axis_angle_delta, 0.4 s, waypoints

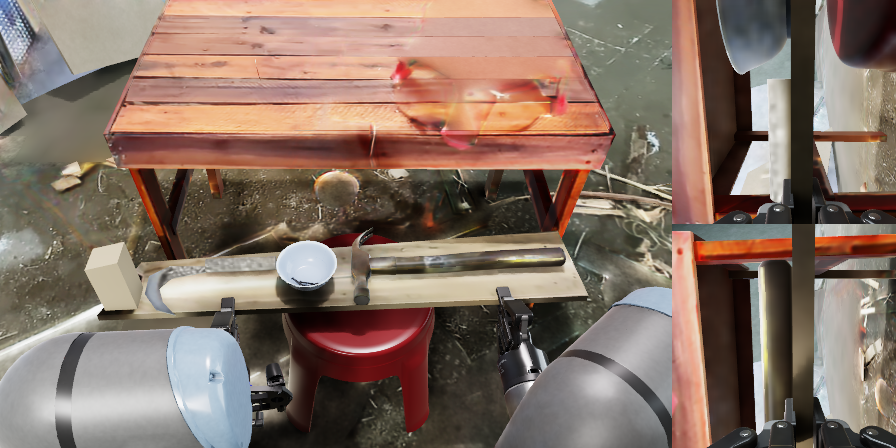R 531 -250 335, 100 5 0, 0 0 -100, 14. L 510 207 336, 100 9 0, 0 0 -100, 14. Camera -2 15 1119, 66 2 -75, 1 -100 -1

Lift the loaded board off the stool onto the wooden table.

right position: -1.5 -1.2 16.9; rotation: -0.06 -0.09 -0.99 2.4; gripper: 0.0
left position: 0.5 -1.1 16.9; rotation: 0.00 0.00 -1.00 2.3; gripper: 0.0
